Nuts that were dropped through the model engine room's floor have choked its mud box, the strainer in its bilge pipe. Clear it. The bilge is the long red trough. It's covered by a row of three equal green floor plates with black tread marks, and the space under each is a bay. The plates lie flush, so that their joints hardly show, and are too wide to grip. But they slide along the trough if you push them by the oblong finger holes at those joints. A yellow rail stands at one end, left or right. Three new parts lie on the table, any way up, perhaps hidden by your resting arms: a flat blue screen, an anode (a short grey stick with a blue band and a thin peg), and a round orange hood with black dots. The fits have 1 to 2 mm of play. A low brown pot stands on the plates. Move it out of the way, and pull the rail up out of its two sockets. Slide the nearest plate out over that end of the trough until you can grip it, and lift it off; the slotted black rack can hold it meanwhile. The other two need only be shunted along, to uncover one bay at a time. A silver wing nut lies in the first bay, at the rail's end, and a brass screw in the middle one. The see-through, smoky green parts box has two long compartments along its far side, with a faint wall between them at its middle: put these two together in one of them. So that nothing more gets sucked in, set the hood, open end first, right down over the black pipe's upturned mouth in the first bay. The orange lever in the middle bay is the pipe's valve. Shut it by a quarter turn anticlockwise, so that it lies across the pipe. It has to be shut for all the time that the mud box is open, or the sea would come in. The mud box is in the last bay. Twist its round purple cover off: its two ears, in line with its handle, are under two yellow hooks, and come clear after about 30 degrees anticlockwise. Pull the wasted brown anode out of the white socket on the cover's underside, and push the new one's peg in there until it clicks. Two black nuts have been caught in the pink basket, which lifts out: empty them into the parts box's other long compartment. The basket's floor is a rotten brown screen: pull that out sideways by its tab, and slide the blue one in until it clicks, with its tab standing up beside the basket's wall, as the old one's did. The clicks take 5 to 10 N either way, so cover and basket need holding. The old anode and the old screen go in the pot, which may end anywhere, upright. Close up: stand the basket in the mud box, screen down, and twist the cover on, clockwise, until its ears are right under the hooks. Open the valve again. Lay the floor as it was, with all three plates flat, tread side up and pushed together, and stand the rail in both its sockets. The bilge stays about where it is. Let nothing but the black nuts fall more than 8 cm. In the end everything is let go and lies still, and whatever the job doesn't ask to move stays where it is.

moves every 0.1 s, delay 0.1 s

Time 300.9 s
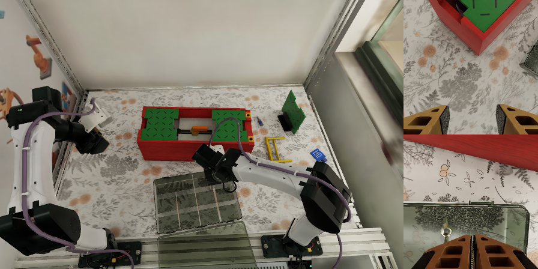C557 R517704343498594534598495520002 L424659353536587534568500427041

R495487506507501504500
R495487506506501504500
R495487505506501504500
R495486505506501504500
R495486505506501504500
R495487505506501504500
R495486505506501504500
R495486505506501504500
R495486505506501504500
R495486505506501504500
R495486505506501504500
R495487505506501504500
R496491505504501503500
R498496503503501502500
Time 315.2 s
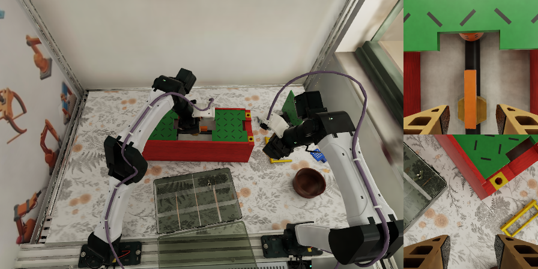C557 R555662351462588528560500580038 L500683383543590506498508400041

L503519503
L502517502
L502511503
L502504504
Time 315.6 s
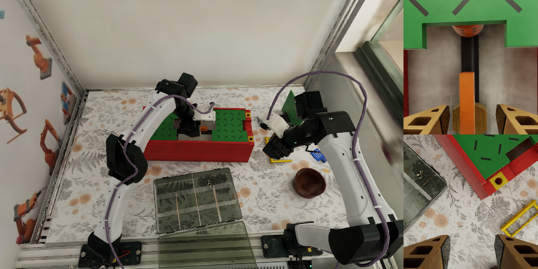C557 R555662351462588528560500580038 L500689383542591504497505400041

L502500504
L502497503
L501495502
L501495501
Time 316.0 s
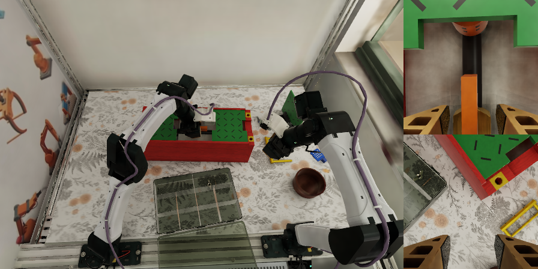C557 R555662351462588529560500580038 L501690384542591504497506400041

L501495501
L501494501
L501494501
L501494501
L500494501
L501494501
L501494501
L501495501
L500494501
L500494501
L500494501
L500495501
L500495501
L500494501
L500495500
L500493501
L500490501
L500490501
L500490501
L500494500
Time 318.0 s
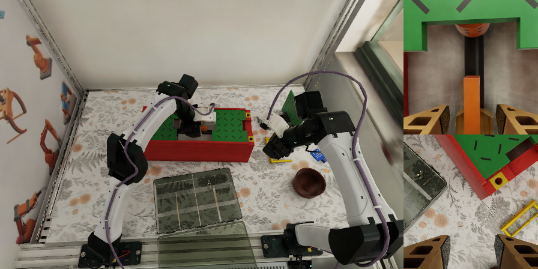C557 R555662351462588529560500580039 L501690384542591505497507400041

L500497500
L500497500
L500497499
L500497499
L499497499
L500497499
L500497499
L499497499
L499497499
L499497499
L499497499
L499497499
L499496500
L500496500
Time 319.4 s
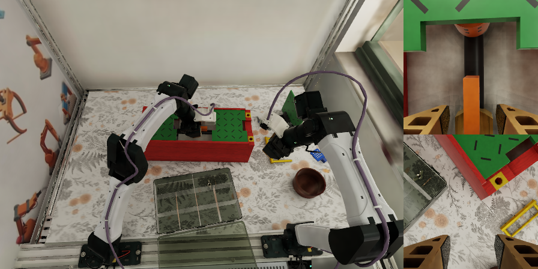C557 R555662351462588529560500580039 L501690384541591505497507400041

L500495500
L500495500
L500495500501500499460
L500495500501500499460
L499495502501500500483
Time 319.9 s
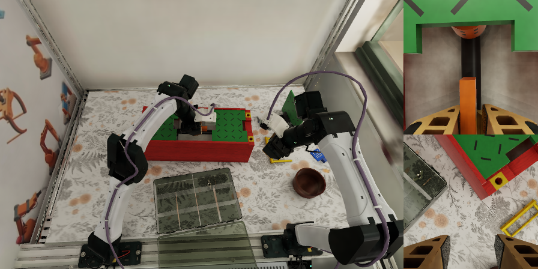C557 R555662351462588529560500580039 L501690384542591505498506400015

L497497500501501501489
L498497500501501500489
L498496501501501500489
L498497500
L498497500
L498496500
L498496501
L498496501
L498496501
L498496501
L498496501
L498496501
L498496501
L498496501
L498496501
L499496501
L499497501501499500490
L500496501501497500490
